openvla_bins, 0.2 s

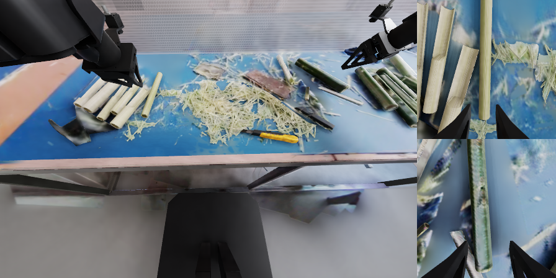R 501 -262 409, -15 12 98, 93 -33 18, 47. L -213 -161 335, 1 17 99, 100 0 -1, 28. Base. Camera 305, -1 -50 -86

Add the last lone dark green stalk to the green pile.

124 125 130 128 126 126 123 128 128 128 128 128 128 71 128 128 128
